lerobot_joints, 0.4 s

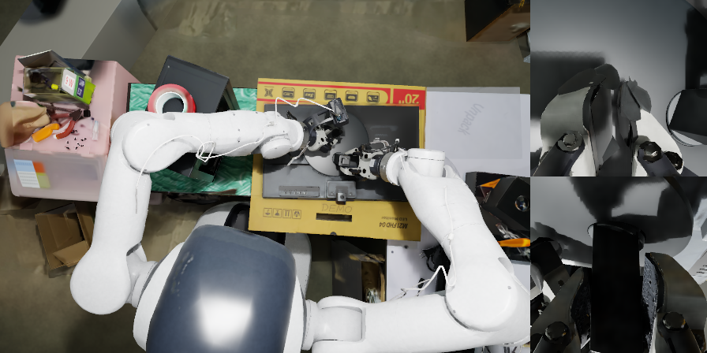R joints -118 56 92 -106 144 32 24, 390 -219 201, 7 53 -84, -97 -17 -19, 31. L joints 156 90 -139 -83 -42 -1 -1, 449 -176 184, 27 -73 -63, -82 -52 25, 0. Camera 236 -35 1182, 5 3 -100, 25 -97 -2
{"right_j1.pos": -117.8, "right_j2.pos": 56.4, "right_j3.pos": 92.3, "right_j4.pos": -106.0, "right_j5.pos": 144.0, "right_j6.pos": 31.5, "right_j7.pos": 24.3, "right_grip.pos": 26, "left_j1.pos": 156.5, "left_j2.pos": 89.7, "left_j3.pos": -138.9, "left_j4.pos": -83.2, "left_j5.pos": -42.1, "left_j6.pos": -0.8, "left_j7.pos": -0.6, "left_grip.pos": 0}

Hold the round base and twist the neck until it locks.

{"right_j1.pos": -111.3, "right_j2.pos": 54.6, "right_j3.pos": 88.9, "right_j4.pos": -116.7, "right_j5.pos": 161.1, "right_j6.pos": 23.1, "right_j7.pos": 9.5, "right_grip.pos": 0, "left_j1.pos": 156.6, "left_j2.pos": 89.9, "left_j3.pos": -138.6, "left_j4.pos": -83.1, "left_j5.pos": -42.3, "left_j6.pos": -0.7, "left_j7.pos": -1.1, "left_grip.pos": 0}
